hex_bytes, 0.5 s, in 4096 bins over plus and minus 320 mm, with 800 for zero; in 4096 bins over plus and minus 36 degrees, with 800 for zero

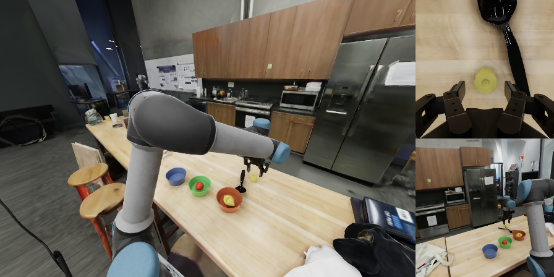R 237 516 598, 0 100 1, -77 -1 64, 57. Camera 576, -2 44 90, 100 5 0

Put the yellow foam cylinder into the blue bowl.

8017FE8AB800800800543
